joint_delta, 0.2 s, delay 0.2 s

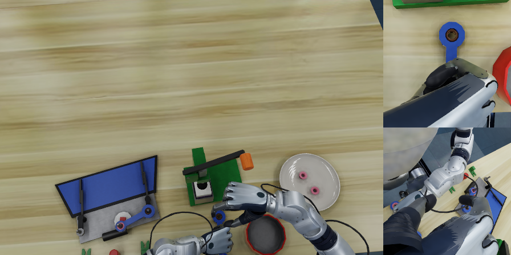R joints -31 -54 14 -31 21 -7 40, 188 -11 285, -40 67 -62, 53 73 44, 27, tips 12 74 136, 13 114 135, -1 78 86, -15 79 84, -29 84 78. L joints -14 35 -48 -24 89 -33 -14, 169 -21 33, 26 -5 -96, 4 -100 6, 28, tips -5 79 133, -8 120 132, 4 82 83, 18 84 81, 32 88 73. Camera 71 45 1030, 43 0 -90, -5 -100 -2

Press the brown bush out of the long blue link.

R427476435486675680453505i500500500 L498494491501508497503504i500500500
